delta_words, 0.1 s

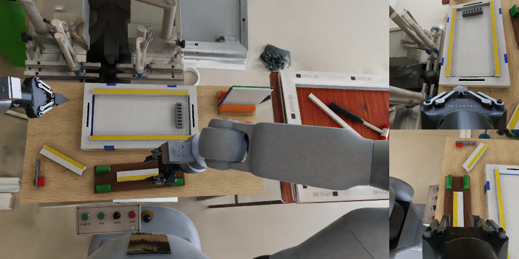R -4 794 108, -50 86 -6, -11 0 99, 41. L -212 757 281, 47 84 29, 12 27 -96, 0. Camera 1068, 15 95 27, 99 -16 0

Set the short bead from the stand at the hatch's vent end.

R right 1 down 1 near 2 tipaway 0 open 1 L right 0
